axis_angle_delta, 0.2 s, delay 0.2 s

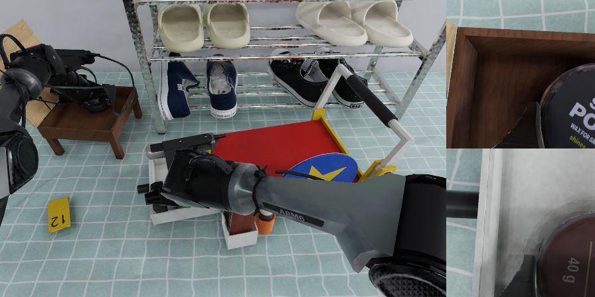R 338 123 56, 46 13 -88, 25 -97 -1, 72. L 621 379 85, 55 -5 -83, -10 -99 -1, 74. Camera 6 48 538, 69 0 -72, -1 -100 -1

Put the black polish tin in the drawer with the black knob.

right position: -0.1 0.0 -0.5; rotation: -0.77 0.64 0.05 0.5; gripper: 3.1
left position: 0.0 -0.6 0.0; rotation: -0.64 0.11 -0.76 0.7; gripper: 3.2
